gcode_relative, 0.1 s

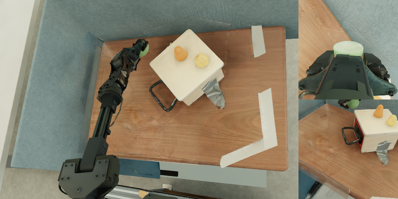R 462 86 113, 67 5 -74, 64 -55 54, 47. Camera 162 -243 784, 22 38 -90, 14 -92 -35

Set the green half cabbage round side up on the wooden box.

G91 G1 X-7.3 Y-10.3 Z7.9 A-8.2 B1.6 C1.8 S42.5
